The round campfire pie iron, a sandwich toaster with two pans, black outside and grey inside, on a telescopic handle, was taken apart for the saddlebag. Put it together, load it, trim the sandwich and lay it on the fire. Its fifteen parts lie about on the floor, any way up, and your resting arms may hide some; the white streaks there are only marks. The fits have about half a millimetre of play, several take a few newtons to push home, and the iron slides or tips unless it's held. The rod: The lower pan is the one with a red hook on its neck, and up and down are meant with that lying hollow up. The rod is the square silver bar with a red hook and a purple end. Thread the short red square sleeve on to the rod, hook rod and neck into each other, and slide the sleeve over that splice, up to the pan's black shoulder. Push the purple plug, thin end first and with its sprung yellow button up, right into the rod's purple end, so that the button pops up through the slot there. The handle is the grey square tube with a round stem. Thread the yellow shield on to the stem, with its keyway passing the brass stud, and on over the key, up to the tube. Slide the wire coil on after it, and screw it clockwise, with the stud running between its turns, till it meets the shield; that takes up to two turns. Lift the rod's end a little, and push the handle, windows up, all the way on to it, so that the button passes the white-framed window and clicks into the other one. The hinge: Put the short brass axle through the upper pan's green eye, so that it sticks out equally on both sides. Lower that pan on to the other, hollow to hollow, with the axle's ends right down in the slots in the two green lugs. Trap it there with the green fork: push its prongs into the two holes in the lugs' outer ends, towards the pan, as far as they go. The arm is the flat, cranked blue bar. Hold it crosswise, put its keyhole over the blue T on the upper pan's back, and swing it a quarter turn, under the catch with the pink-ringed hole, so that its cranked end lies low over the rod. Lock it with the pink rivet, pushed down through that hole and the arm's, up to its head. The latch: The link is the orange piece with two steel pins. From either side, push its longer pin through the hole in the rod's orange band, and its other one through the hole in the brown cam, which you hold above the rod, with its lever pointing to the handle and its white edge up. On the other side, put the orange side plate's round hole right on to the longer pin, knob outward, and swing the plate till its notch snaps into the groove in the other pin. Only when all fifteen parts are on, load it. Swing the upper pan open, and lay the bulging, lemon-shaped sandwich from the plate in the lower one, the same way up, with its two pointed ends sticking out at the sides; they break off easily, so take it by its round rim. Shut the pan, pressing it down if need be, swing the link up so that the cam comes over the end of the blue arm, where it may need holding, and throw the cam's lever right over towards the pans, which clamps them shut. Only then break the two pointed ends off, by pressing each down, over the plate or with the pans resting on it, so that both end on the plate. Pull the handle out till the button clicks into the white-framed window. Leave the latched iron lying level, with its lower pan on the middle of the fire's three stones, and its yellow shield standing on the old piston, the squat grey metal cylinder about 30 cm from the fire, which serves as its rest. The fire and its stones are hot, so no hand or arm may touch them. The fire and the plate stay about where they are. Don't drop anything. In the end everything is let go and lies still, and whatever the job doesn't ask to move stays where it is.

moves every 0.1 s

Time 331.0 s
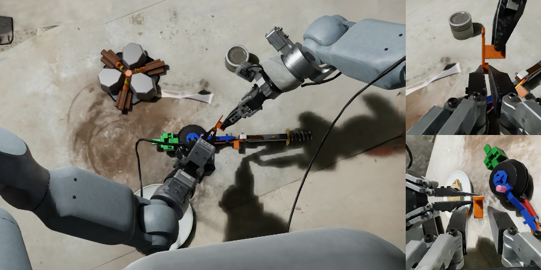C578 R515765312433558453526577558023e601651304 L512768312538552576586511450007e420666273

R496503498
R499502499499501500478e496498503
R499500501500501500478e496497503
R502501500500499499487
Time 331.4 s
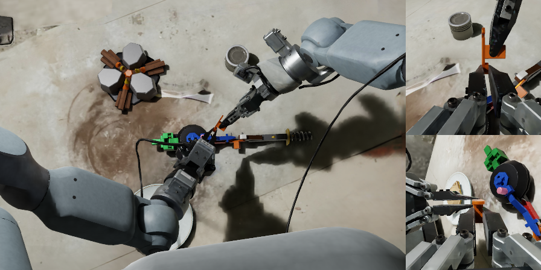C578 R514766311433557453526578558009e599651305 L512768312539552576586511450007e419666273

R501500500500500500492
R501500500500500500492
R501500500500500500492
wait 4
L499501500501500500514
L499501500501500500513
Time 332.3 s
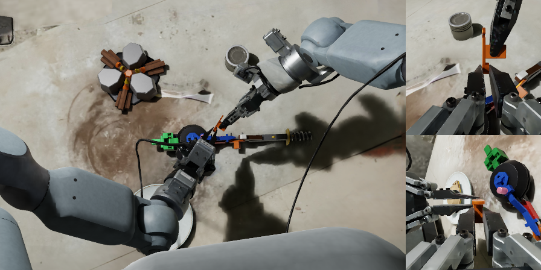C578 R514766311433557453526578558010e599651305 L512768312538551577586511450012e419666273

L497498496500500500510
L496493491
L496491488
L496490487
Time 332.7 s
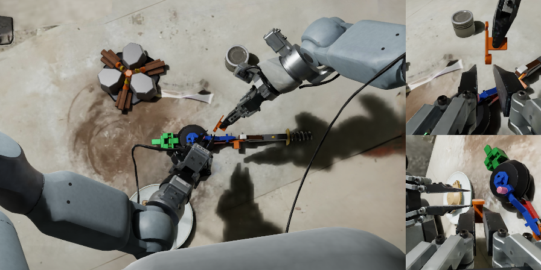C578 R514765311433557453526578558010e600650305 L509766308538552577586511450018e417666272

R508494505 L502498490494497495510
R515488510 L507508493488494492510
R515492511506495496492 L511508497487493490507e492506488
R510499508512490494492 L510508497487492490500e490507486
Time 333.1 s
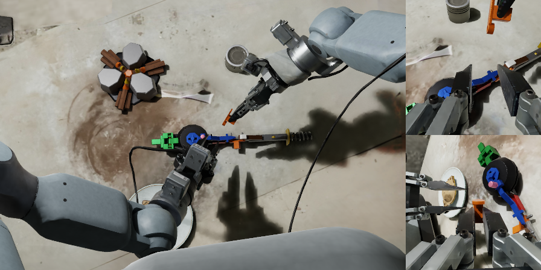C578 R519763315437563454525573564010e601646306 L511770305538560571590494458028e415666269

R502499503513488494492 L508510496487492490500
R501503500513488493492e495478510 L511509497487493489500
R499504499513488494492 L507510499487492490500
R499504498513487494492 L507509499488492490500
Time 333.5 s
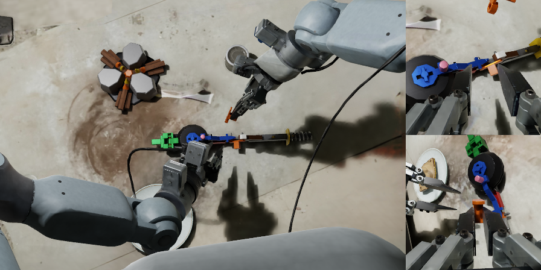C578 R521766317451577459519555581010e600638309 L515775303540567562592472472028e413669265

R499504498513487494492 L508509498487492490500e493509484
R498503498513487495492 L507510499487492491500e493509484
R499504498512487496492 L507510500487492491500
R499504498512487497492 L507511499487492491500
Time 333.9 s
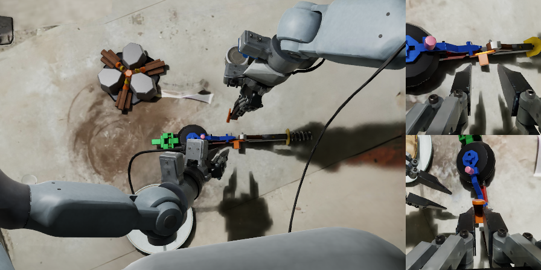C578 R521768318464587468506537593010e597633311 L518780301544573552588454490028e411672260

R499505499513486497492 L508513501488492491500
R499504499513486498492 L510516502488492491500
R499504498512486499492 L512519508493495495500
R500505498512486498492 L515520513498498498500
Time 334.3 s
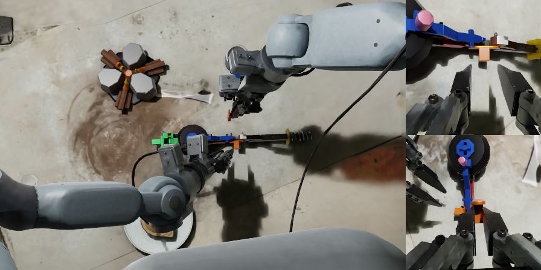C578 R521770319472594480487517598010e595629313 L522787302547575546583445505028e413675258

R499505498512485499492 L510512509
R499505498511485500492 L501504505
R501506499511485500492
R500506499510484501492 L502499501
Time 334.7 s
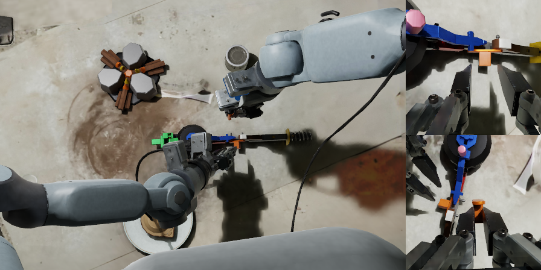C578 R521773320474596491465500594010e593628314 L523789304547575546583445505028e416677258

R500505498509484501492 L502499501
R501506499510484501492 L501499501
R500506499509484502492 L501499501
R501506498508484503492 L502499501
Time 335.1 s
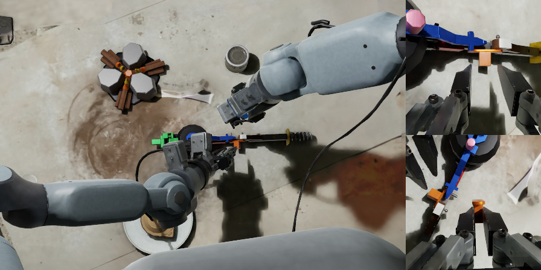C578 R521775321472596498444486582010e591627315 L523789304547575546583445505028e416677258

R502506500508483503492 L502499501
R502506500507483503492 L501499501
R501506501506483503492 L501499501
R502507503506483503492 L502499501
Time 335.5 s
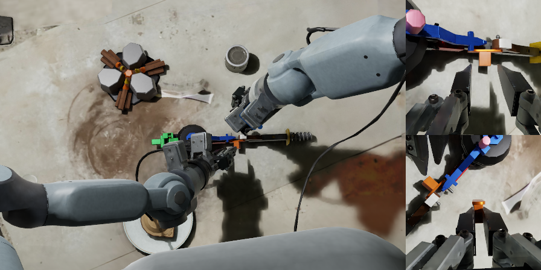C578 R521778321467594500427474563010e589627315 L523789304547575546583445505028e416677258

R502507503505483504492 L502499501
R503508502504483504492 L501499501
R504509502503482503492 L501499501
R503509502502482503492 L502499501
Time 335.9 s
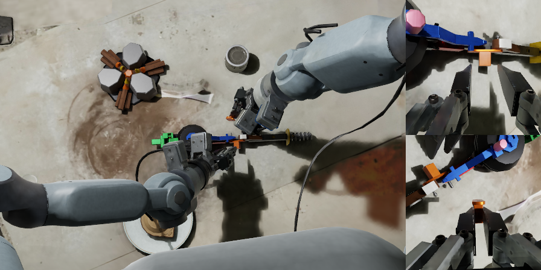C578 R521780322462592496416467542010e586628316 L523789304547575546583445505028e416677258

R503508504501482503492e494509500 L502499501
R504509503500482503492e494510500 L501499501
R501508505499483503492 L501499501
R502508505498483503492 L502499501
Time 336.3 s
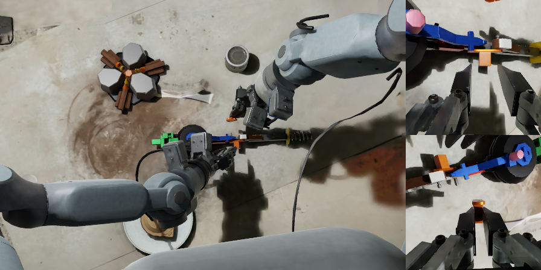C578 R522783322459590483409462515010e582632316 L523789304547575546583445505028e416677258

R503510505498482503492 L502499501
R504512505498482502492 L501499501
R503514503499488501492 L501499501
R503514502500494500492 L502499501
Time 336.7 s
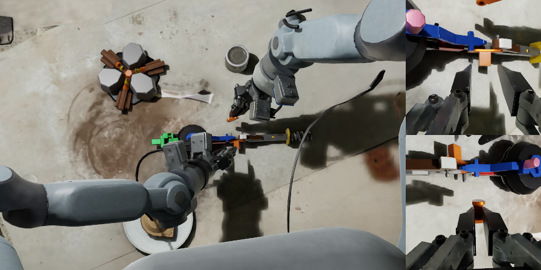C578 R522788323462588472409459497010e576639316 L523789304547575546583445505028e416677258

R503513498499496500492 L502499501
R501507499e501511497 L501499501
R501506499e504508497 L501499501
R499506498 L502499501
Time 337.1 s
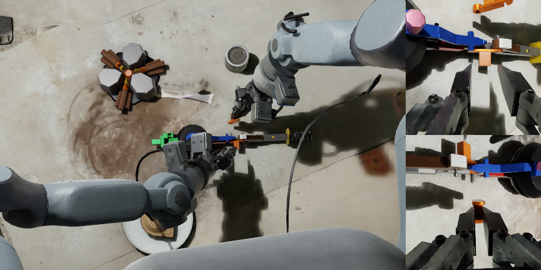C578 R523791323462588470409459494010e575642315 L523789304547575546583445505028e416677258

R499507496 L502499501
R500507497 L501499501
R499507498 L501499501
R499505499 L502499501
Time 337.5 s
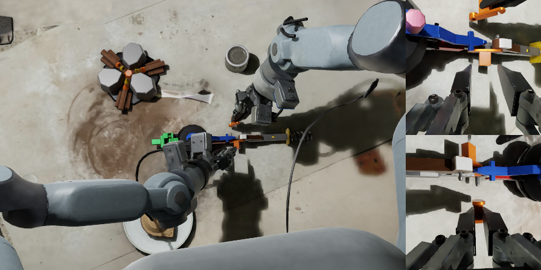C578 R523793322462588470409459495010e575645314 L523789304547575546583445505028e416677258

R498502499 L502499501
L501499501
L501499501
L502499501
L502499501
L501499501
L501499501
L502499501
L502499501
L501499501
L501499501
L502499501
L502499501
L506505503
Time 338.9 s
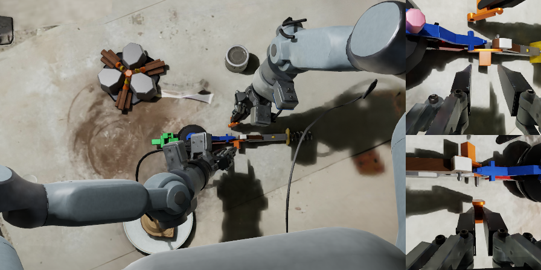C578 R523794321462588470409459494010e575646314 L523789304547575546583445505028e416677258

L509509505501501499500
L510509504
L506508505
L506506504
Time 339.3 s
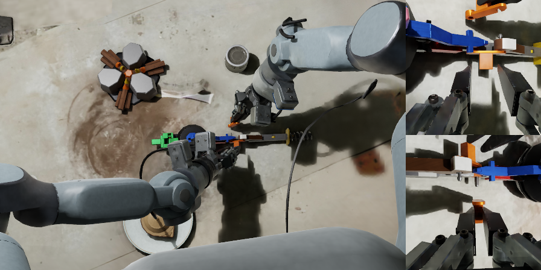C578 R523794321462588470409459494010e575646314 L526793305548575546583444504028e420680259

L506505505
L506505504
L506504504
L506504504
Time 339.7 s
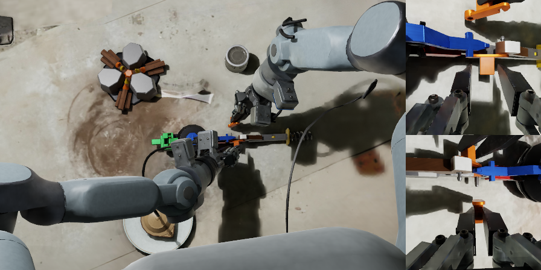C578 R523794321462588470409459494010e575646314 L527795307548575546583445504028e422681259

L505503503
L503500502501500500472
L502499501501500500472
L502499501501500500484
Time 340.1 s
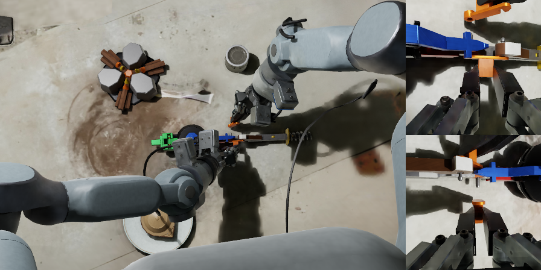C578 R523794321462588470409459494010e575646314 L528796307547575546583445504015e423681259

L502499501501500500486
L502499501501500500486
L502499501500500500486
L502499501
L502499501
L502499501
L502499501
L502499500
hold
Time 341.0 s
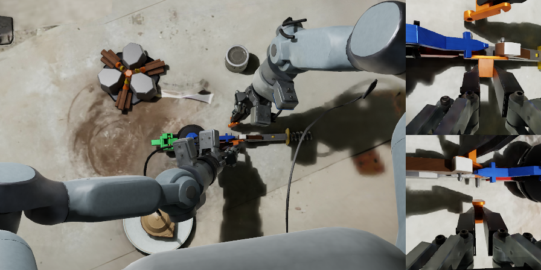C578 R523794321462588470409459494010e575646314 L528796307547575547583445505015e423682259

hold
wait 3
R501500497 L501499500500500497490
R501500494 L501498501499500495490
R501499493 L498499501498500494490
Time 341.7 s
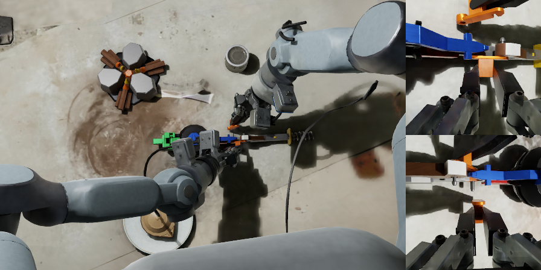C578 R523794319462588470409459495010e575645314 L529795307551573545580441504015e422682258

R502499496 L496500502499500496490
R502499499 L496500502499500495490
R503500501 L497499501499500492490
R503500503 L495500502500499495490
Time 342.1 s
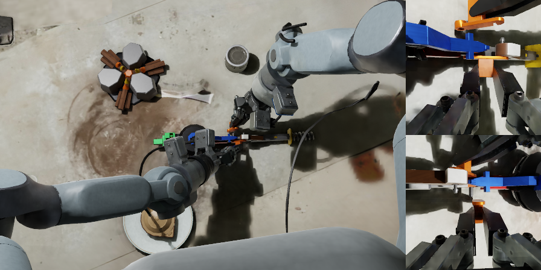C578 R522794318462587470409459495010e575645314 L529795307558569544575434504015e420682256

R503500503 L495501502
R503500502 L497500502
R502500502 L497500502
R502500502 L497500502
R502500502 L497500502
R503500502 L498500502
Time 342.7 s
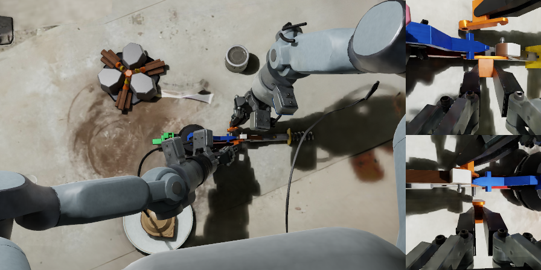C578 R523794318462588470409459495010e575645314 L528795307558568545574433505015e420682255

R503500502
R502500501
R502500501
R502500501
R502500501
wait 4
R502499500501501500492
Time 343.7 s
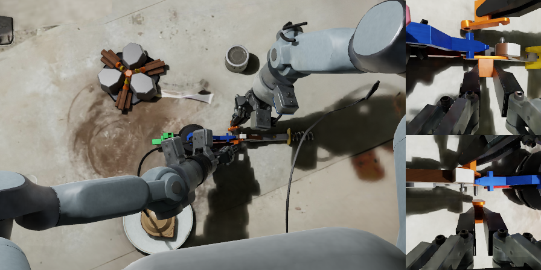C578 R523794319462588471409459495010e576645314 L528795307558568545574433505015e420682255

R503499500502502500492
R501499499
R499500497
hold
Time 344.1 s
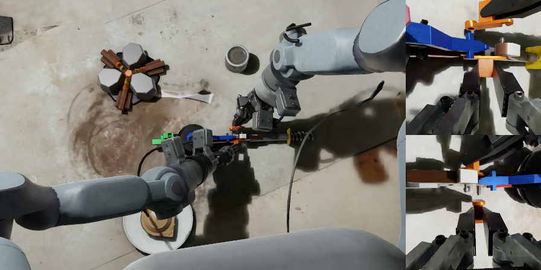C578 R524794319462588472409459495010e577644314 L528795307558568545574433505015e420682255

hold
R499500497
R498500496
R499500495
R499500496
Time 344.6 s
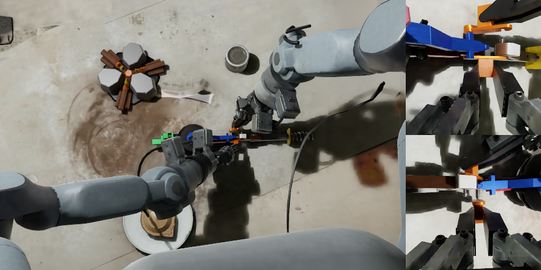C578 R524794318462588472409459495010e577643314 L528795307558568545574433505015e420682255

R500500495
R499500496
R500500495
R500500495
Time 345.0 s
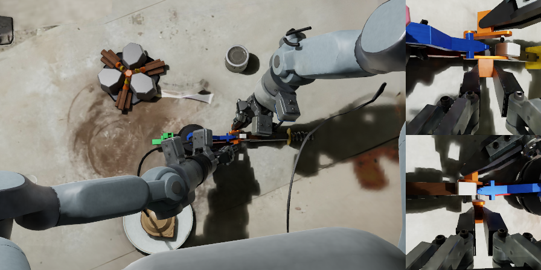C578 R524794316462588472409459495010e578643314 L528795307558568545574433505015e420682255

R500500497
Re505501499
Re505501499
hold
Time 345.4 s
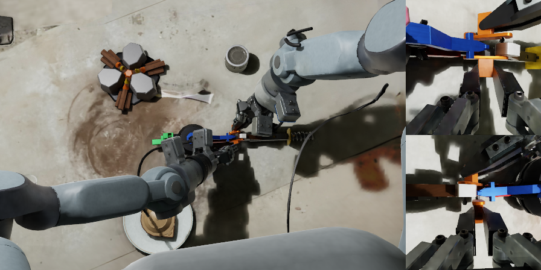C578 R524794316462588473409459495010e579643314 L528795307558568545574433505015e420682256

R500501498
R500501498
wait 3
R500500498500500503492
R501500497500499506492
R501501497500500507492
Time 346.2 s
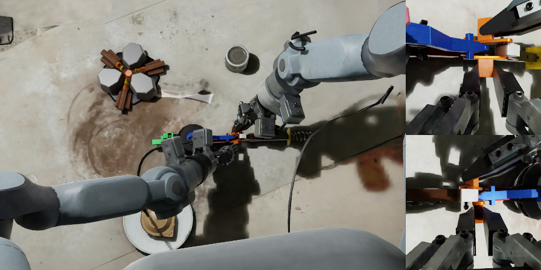C578 R524794315457586472412454495010e581645313 L528795307558568545574433505015e420682256

R501500498500500507492
R501500498500500504492
hold
hold
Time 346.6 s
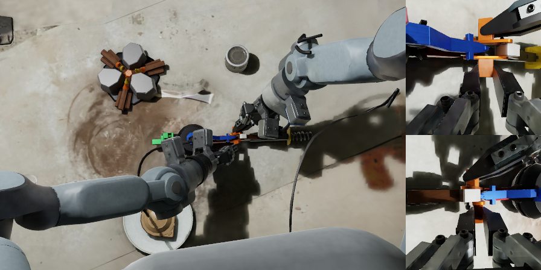C578 R524794315453584472414450495010e583646312 L528795307558568545574433505015e420682255

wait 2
R500500499500500503492
R500501499500500507492
R501501499500501509492
R501501499500501508492
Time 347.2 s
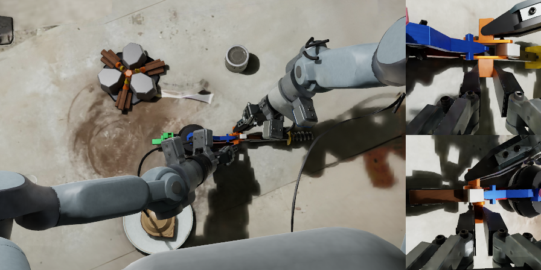C578 R524794315445579473419441495010e585649310 L528795307558568545574433505015e420682255

R501501499500500508492
R501501500499499508492
R501501500499500508492
R501501500500500508492
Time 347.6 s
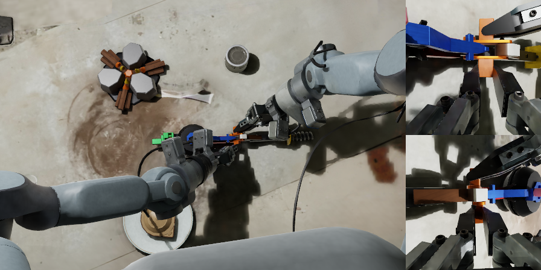C578 R525794315436571472427432495010e586655307 L528795307558568545574433505015e420682255

R501501499500500509492
R501502499499500509492
R501502500499500508492e491520491
R501502500500500508492e490520490
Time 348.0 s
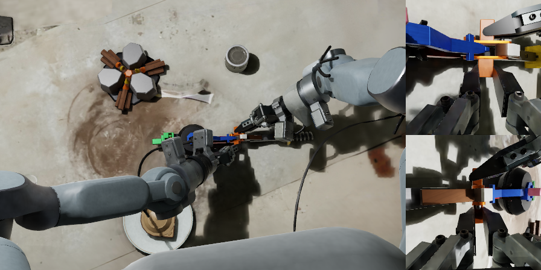C578 R525794315428563471435424496010e585662304 L528795307558568545574433505015e420682255

R500501500500499504492
R500501500
hold
hold
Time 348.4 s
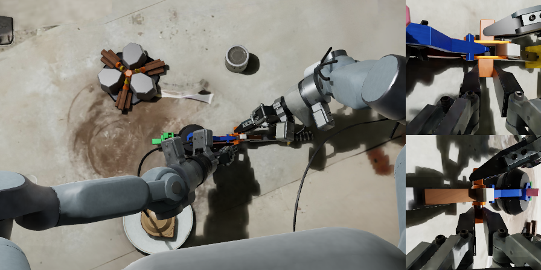C578 R525794315426560471438422496010e583665302 L528795307558568545574433505015e420682255

hold
R500500499500500500514 L500500500500500500515
R500500499500500500512 L500500500500500500515
R500500500500500500509 L501500500500500500512
R500500502 L503499496
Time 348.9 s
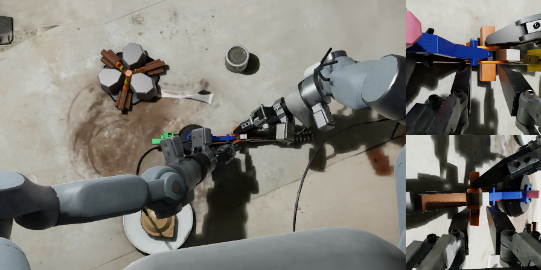C578 R525795314426560470438422496020e584665302 L527795308557568546575434505028e419681255

R500500502 L503499496
R499499502 L503499496
R499499502 L503499496
R505495504 L497492492500501499510
R510490506 L491485489500502500510
R514488508 L491479492503508502507
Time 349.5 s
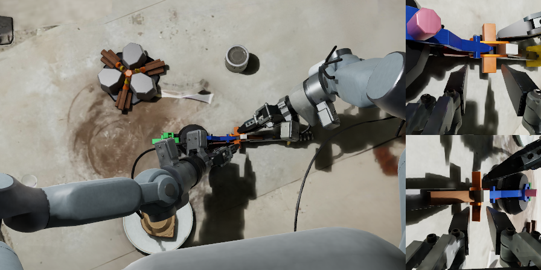C578 R528793315426560470438422496020e585663303 L524792306558568545576435503037e415679255

R512487507 L497473496506513503500
R511484506 L498473499506516505500
R510481506 L499475499506517505500
R511476507 L500474501507516505500
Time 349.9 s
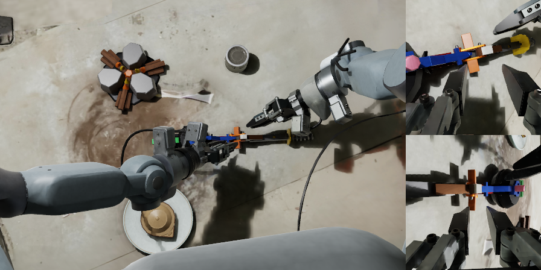C578 R533786317426560470438422496020e590656306 L522782306561569538579441480038e410669261

R512473507 L499476500507516505500
R511474507 L499476500506517505500
R509478505e505477508 L498477501506517505500
R506490502502508499513e511480503 L498478501507517505500
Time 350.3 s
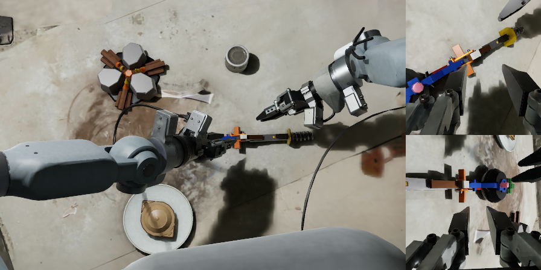C578 R538777319426560471438422496020e594647308 L521773307563571530576450459038e407660267

R504499500502515498513 L498480500507516505500
R503502492500517498509 L498485500507516505500
R499501495501517498500 L498490500507517505500e505477518
R498499497501517498500 L498496500506517506500e509480519
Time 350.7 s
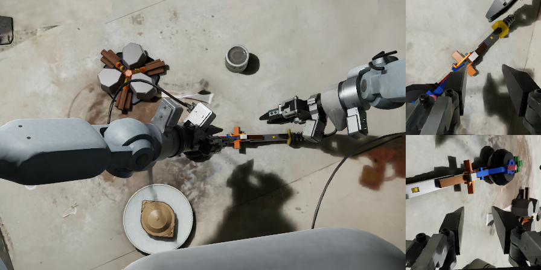C578 R541779319424565493434425511032e604641306 L520767308564574522566462434038e406650274

R499500496500518498500 L497500501507517506500
R499500496498518497500 L496505502507516506500
R499500496497517497500 L495508501506516506500
R499500498496517497500 L496510502507516506500
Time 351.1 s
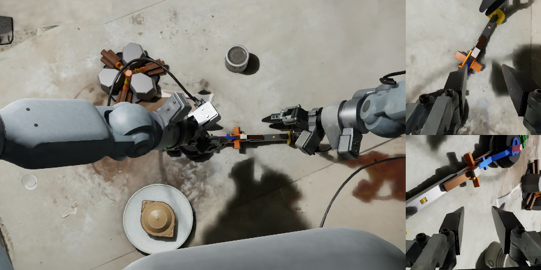C578 R543781318429570511436430530032e611639303 L518768308562577514550475417038e411645280

R500501498495517497500 L494513504507516507500
R500500498495516497500 L495514502506516506500
R500500498494516497500 L495514504507516506500
R500501498493516497500 L494516503507516506500
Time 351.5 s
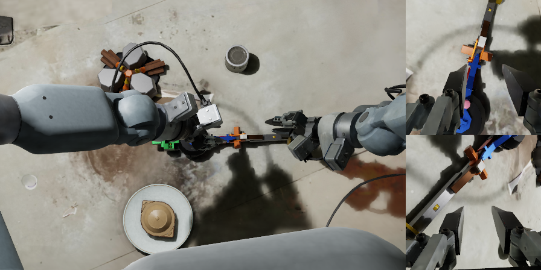C578 R545782317438575521442437552032e615637301 L516774309557582508531487406038e417643285

R500501499492515497500 L496515503507516506500
R500501499491515497500 L497518504507516506500
R500500500491515498500 L499521504507516506500
R500500500491513499500 L504523503504509504500
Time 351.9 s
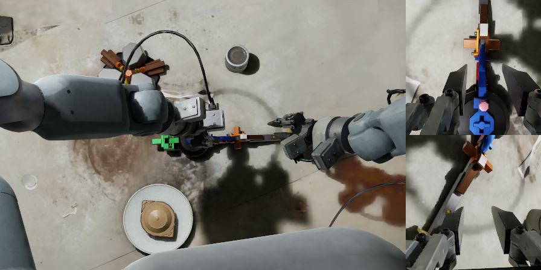C578 R546784315447581523452449571032e617637299 L516781311552585504510498401038e425643290

R501500500491511499500 L508522500501503502500
R500499502494508499500 L507517498
R499499502492509499500 L503508499
R502501500489512499500 L501503499e496507495
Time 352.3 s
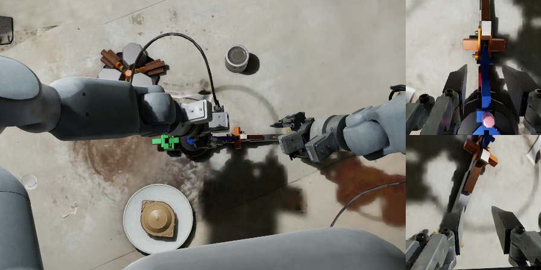C578 R548785314452586519463461584032e618636299 L518786311551586503508499400038e430647290

R501500502488512500500 L501501498e494507494
R501501501487512501500
R502501504488511501500e504501496
R504502503487511501500 L499501498
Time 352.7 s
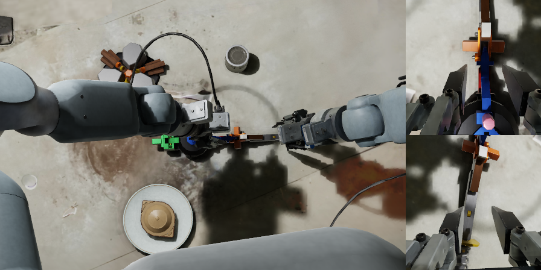C578 R549786312455589509478479595032e619636298 L518786311551586504508499400038e428649289

R503502501486511502500 L499501498
R503502502487510503500 Le495506495
R503504504491507502500 Le494507495
R502507504495504500500
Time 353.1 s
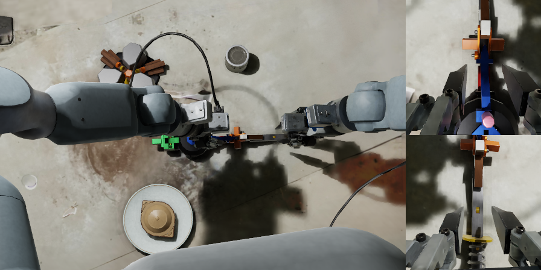C578 R551788312453588499490496599032e619638298 L518786311551586503508499400038e427650288

R500507503496504501500
R500506502496504501500
R501504502
R498500503
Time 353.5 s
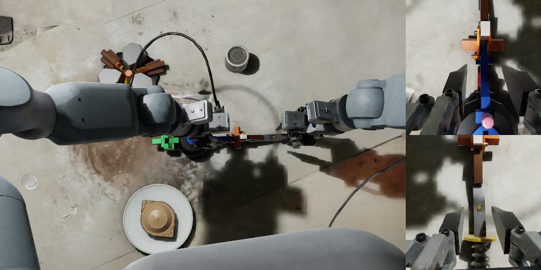C578 R551790312453588497494500600032e618640298 L518786311551586503508499400038e427650288

R498499502
R498499502
R498499502
R498499502
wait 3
R499507500 L502507500
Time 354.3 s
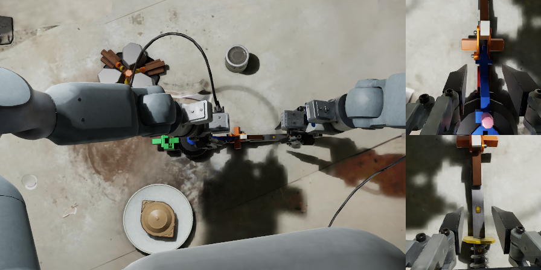C578 R550790312453588497494500600032e618640298 L518787311551586503508499400038e427651287

R498513500 L503512499
R499513499 L503512500
R499510500 L503510501
R497508501 L503508502
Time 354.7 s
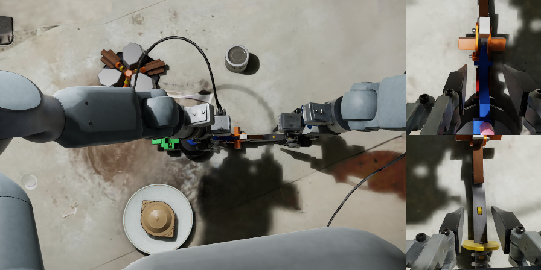C578 R549795312453588497494500600032e615644298 L519791310551586503508499400038e429654287

R496507500 L504507501e501510495
R497506500 L504506501e500511494
R497506500 L503506502
R497507501 L502507503
